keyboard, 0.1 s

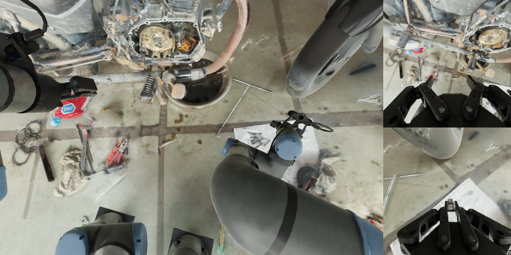R 340 840 249, 34 82 47, 82 -1 -58, 20. L -335 397 214, -11 91 39, 95 -2 32, 88. Camera 918, -10 95 29, 99 10 0

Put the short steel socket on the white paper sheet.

R> d8 f10 s8 e2 x20
